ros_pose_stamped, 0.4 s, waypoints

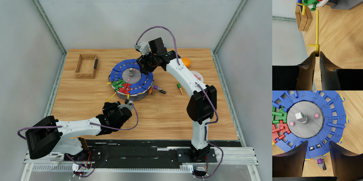R 439 -27 192, 44 55 -71, 78 -63 0, 50. L 252 183 108, 91 18 -38, -29 -39 -87, 9. Camera -142 -3 941, 50 2 -86, 2 -100 -2
right_pose: {position: {x: 0.4392, y: -0.0267, z: 0.1920}, orientation: {x: -0.835, y: -0.400, z: -0.342, w: 0.163}}
right_gripper: {position: 0.0495}
left_pose: {position: {x: 0.2522, y: 0.1830, z: 0.1078}, orientation: {x: -0.721, y: 0.412, z: -0.420, w: 0.366}}
left_gripper: {position: 0.0094}

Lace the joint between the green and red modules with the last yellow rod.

right_pose: {position: {x: 0.4391, y: -0.0268, z: 0.1918}, orientation: {x: -0.835, y: -0.400, z: -0.341, w: 0.163}}
right_gripper: {position: 0.0500}
left_pose: {position: {x: 0.2542, y: 0.1804, z: 0.1119}, orientation: {x: -0.723, y: 0.406, z: -0.423, w: 0.365}}
left_gripper: {position: 0.0000}
